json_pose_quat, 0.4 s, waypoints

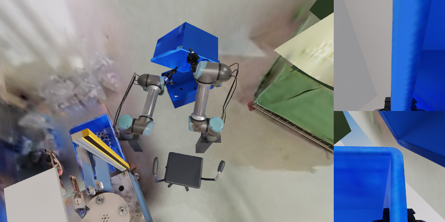R -751 46 475, -82 57 -6, -33 -55 -77, 22. L -541 135 991, -71 -39 58, -35 -53 -78, 22. Camera 512 -14 2193, -41 -1 -91, -3 100 0
{"right": {"position": [-0.751, 0.046, 0.475], "rotation": [0.466, -0.720, -0.095, 0.505], "gripper": 0.022}, "left": {"position": [-0.541, 0.135, 0.991], "rotation": [0.333, -0.287, -0.354, 0.825], "gripper": 0.022}}

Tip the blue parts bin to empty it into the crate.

{"right": {"position": [-0.756, 0.051, 0.475], "rotation": [0.436, -0.799, -0.151, 0.386], "gripper": 0.000}, "left": {"position": [-0.711, 0.155, 1.030], "rotation": [0.272, -0.420, -0.385, 0.775], "gripper": 0.000}}
